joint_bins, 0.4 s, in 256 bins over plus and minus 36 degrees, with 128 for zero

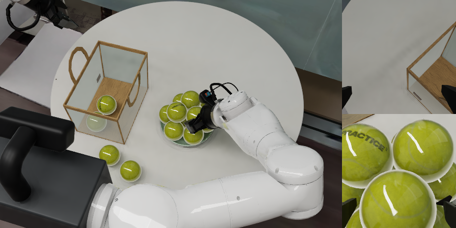R joints 10 -28 -42 -95 71 17 21, 471 -206 101, 35 48 -81, 81 -58 0, 88. L joints -19 -36 23 -74 -73 43 -38, 582 239 307, 42 -42 -81, -71 -70 0, 87. Camera -200 -302 1165, 52 14 -84, 27 -96 1

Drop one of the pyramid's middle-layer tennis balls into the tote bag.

128 127 128 129 127 126 130 53 128 128 128 128 128 128 128 208
